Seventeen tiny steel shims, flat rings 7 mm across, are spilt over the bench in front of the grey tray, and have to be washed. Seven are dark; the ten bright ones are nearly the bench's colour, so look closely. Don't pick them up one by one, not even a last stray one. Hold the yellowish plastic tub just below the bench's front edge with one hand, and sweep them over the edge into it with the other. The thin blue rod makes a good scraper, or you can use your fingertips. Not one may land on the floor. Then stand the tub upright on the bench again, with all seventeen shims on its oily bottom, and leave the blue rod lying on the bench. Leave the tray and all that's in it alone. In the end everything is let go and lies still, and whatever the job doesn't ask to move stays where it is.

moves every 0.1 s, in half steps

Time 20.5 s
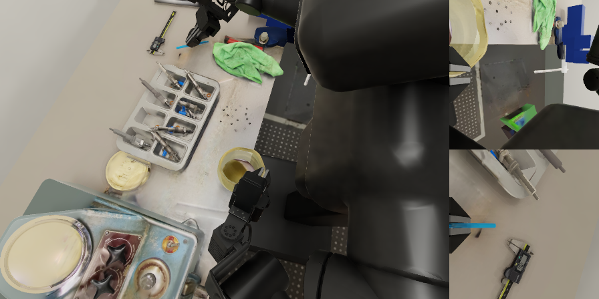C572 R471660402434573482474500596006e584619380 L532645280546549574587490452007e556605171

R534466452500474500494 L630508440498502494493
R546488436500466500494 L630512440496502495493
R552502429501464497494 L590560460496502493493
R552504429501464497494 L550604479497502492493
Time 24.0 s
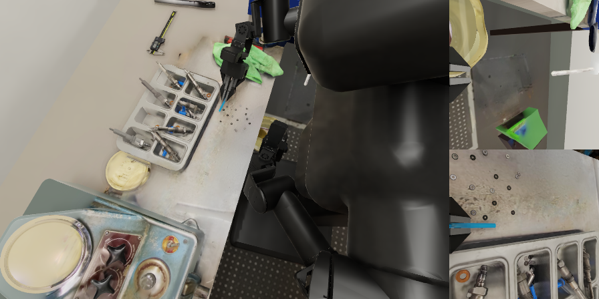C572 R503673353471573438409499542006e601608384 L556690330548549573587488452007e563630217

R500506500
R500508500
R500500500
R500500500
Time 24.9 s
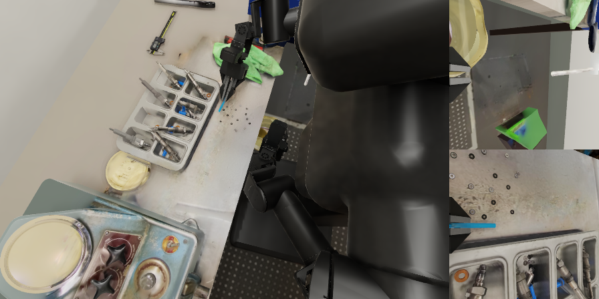C572 R503673353471573438409499542006e602608384 L556690331548549573587488452007e562630217

R523504494 L505500513
R533504491500496500494 Le473506488
R540504488 Le468506481
R541504490501496497494 L497504492
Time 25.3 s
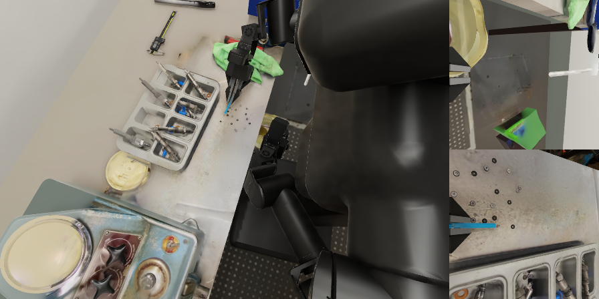C572 R508673351472572437408499539006e605606383 L557690332548549573587487452007e559631217

R541504490 L497500497
R541504490501496497494
R540504488 Le477502489
R540504488499496498494 Le472504486
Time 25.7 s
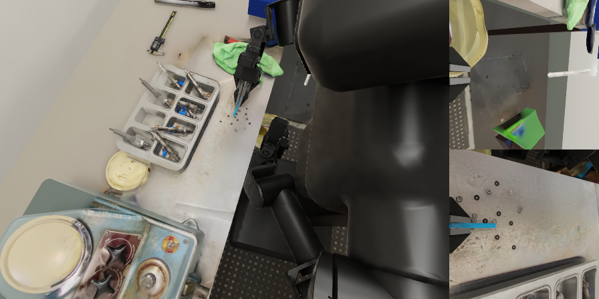C572 R516673348474573436407499537006e610603383 L557690332548549573587487452007e558631216

R541504490 L499504496
R539504491499496498494
R540504488
R541504490502496499494
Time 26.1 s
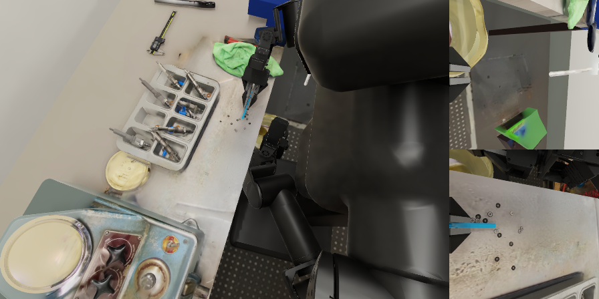C572 R523673346476572435406499534006e615599381 L557690332548549573587488452007e556631215

R541504490 Le475502490
R541504490501496497494 Le473502488
R540504488
R540504488
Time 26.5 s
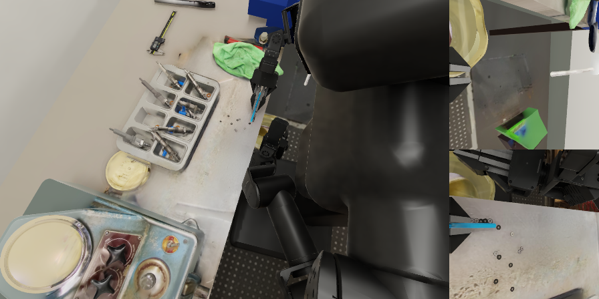C572 R530673343477573435405499532006e619595380 L557690332548549573587488452007e553631214

R541504490
R541504490
R539504491
R539504491 Le478502493
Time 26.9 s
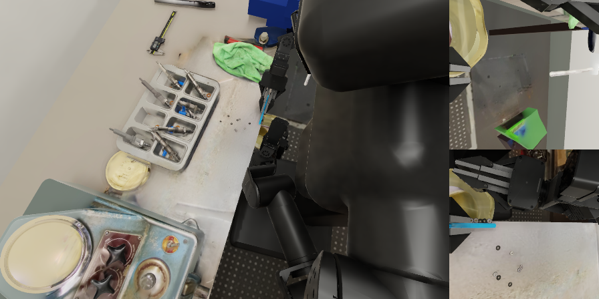C572 R537673341477573435405499532006e624592378 L557690332548549573587487452007e552631214

R520488497 Le478502491
R503472501
R464470500
R439480496
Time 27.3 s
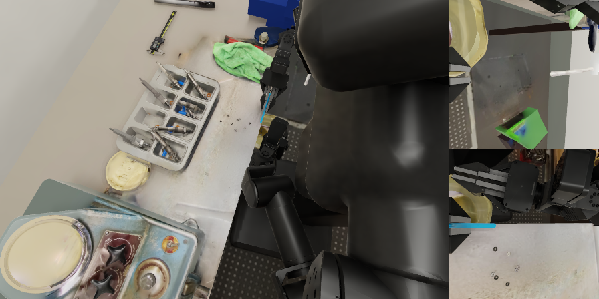C572 R535670341479574436405501533006e623592378 L557690332548549573587488452007e550631213

R408486490 L495498485
R389492485 L490498472
R378492485 L486502458
R377494487 L486502452e485490457
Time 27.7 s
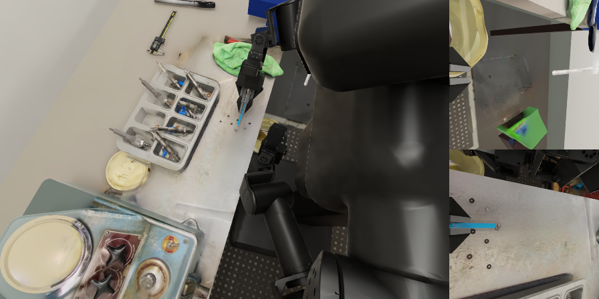C572 R514669338479574436405501533006e609604382 L555690326548549573587488452007e549630208

R390494489 L486504454e486490460
R403494489 L486504460
R434506493 L493500479
R461516497 L497502491
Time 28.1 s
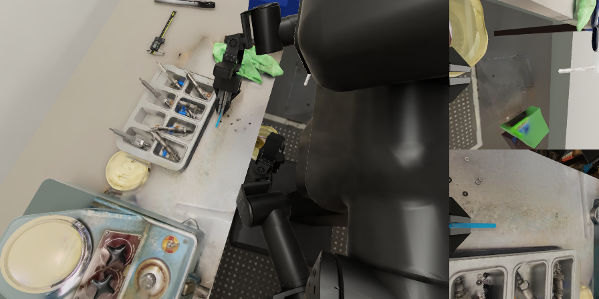C572 R499670337478573436405500532006e595613383 L553690320548549573587488452007e548629203

R485514499 L499500498
R494502500
hold
hold
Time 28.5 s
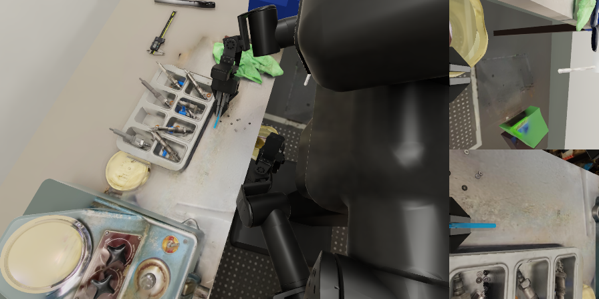C572 R498671337478573436405500532006e593614383 L553690320548549573587488452007e548629203

hold
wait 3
R500506500
R500514500
R502516499
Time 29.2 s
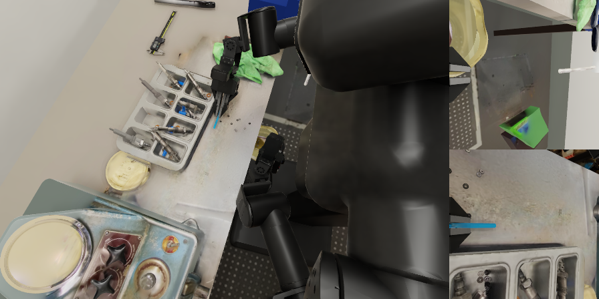C572 R497672337478573436405500532006e593614383 L553690320548549573587488452007e548629203

R503514497
R516508492
R530504490
R542504488
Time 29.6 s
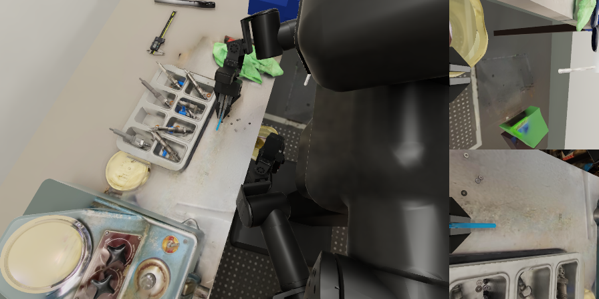C572 R500673335477573435405499532006e596613382 L553690320548549573587488452007e548629203

R543506489
R543506489
R543506489
R543506489
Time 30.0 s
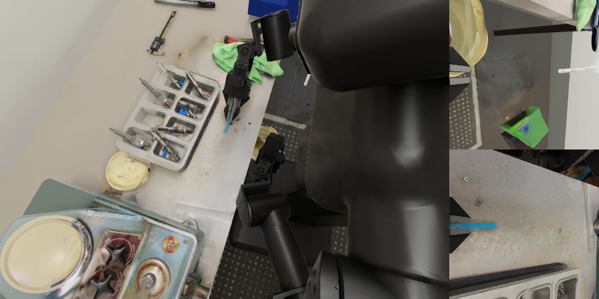C572 R508673333477573435405499532006e602610381 L553690320548549573587488452007e548629203

R543506489
R545506489
R545506489
R545506489
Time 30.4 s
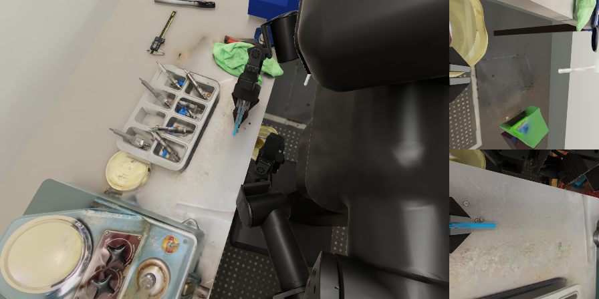C572 R515673330477573435405499532006e608606381 L553690320548549573587488452007e548629203

R543506489
R543506489
R545506489
R545506489
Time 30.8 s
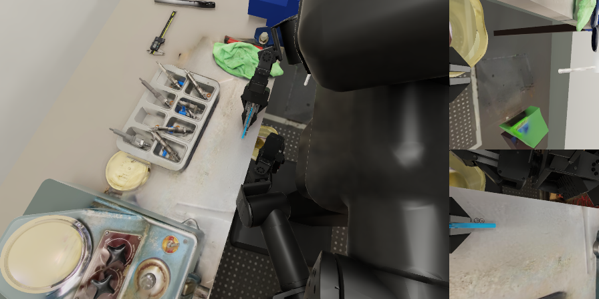C572 R522673328477573435405499532006e614602380 L553690320548549573587488452007e548629203

R545506489
R543506489
R545506489
R543506489
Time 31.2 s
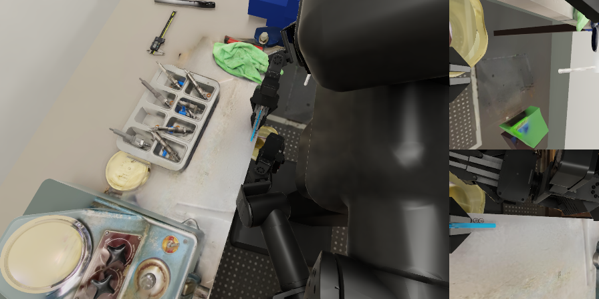C572 R529673325477573435405498532006e618598379 L553690320548549573587488452007e548629203

R543506489
R525490498
R506474504
R484462527
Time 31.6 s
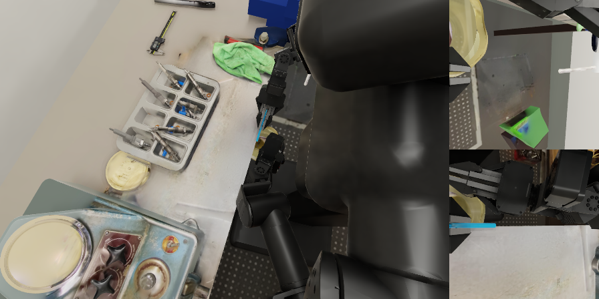C572 R532670326478573435405500532006e621595379 L553690320548549573587488452007e548629203

R476464548
R465468578
R458468593
R453470603
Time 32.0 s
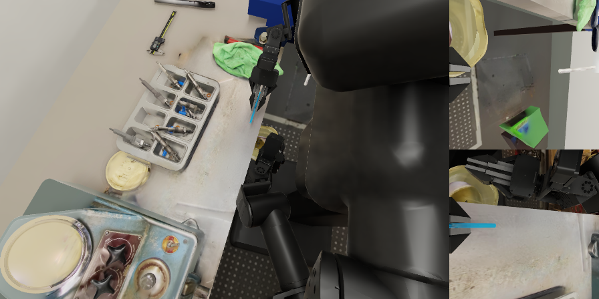C572 R527663338479573435405501532006e619593382 L553690320548549573587488452007e548629203

R455470598
R463476578
R472482560
R485492531
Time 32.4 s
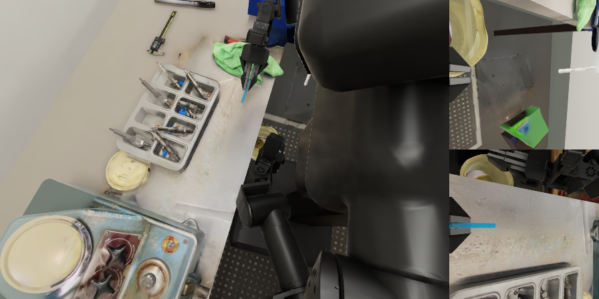C572 R520658354478573435405500532006e614594387 L553690320548549573587488452007e548629203

R494498513
hold
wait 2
R489498510 L507500478
R480496522 L512500456
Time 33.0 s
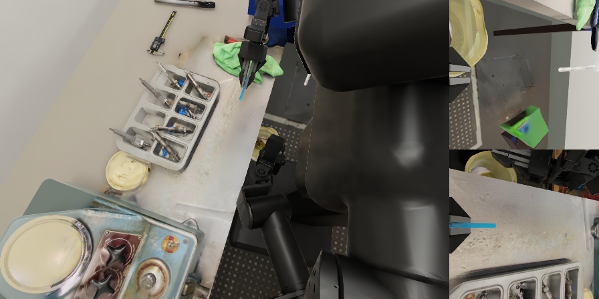C572 R518658357478573435405500532006e612594389 L553690317548549573587488452007e548627200

R462494538 L519504428
R451492547500502500494 L521504413
R437492558501516502494 L515506395
R431496564500528500494 L506504388
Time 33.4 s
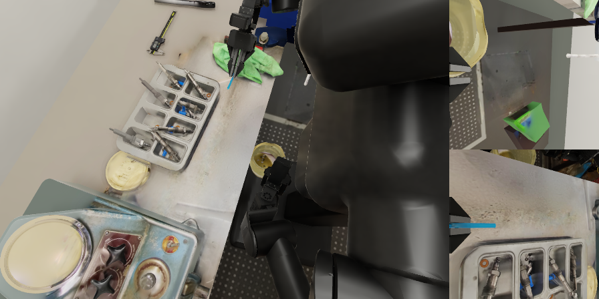C572 R508657367473573437408500539006e606596392 L556690299548548573587488452007e549620187

R436498560500536500494 L494506379
R440498554501538502494 L488506373e499440429
R444498551499538503494 L487472390e498430427
R442496554499540503494 L492436410
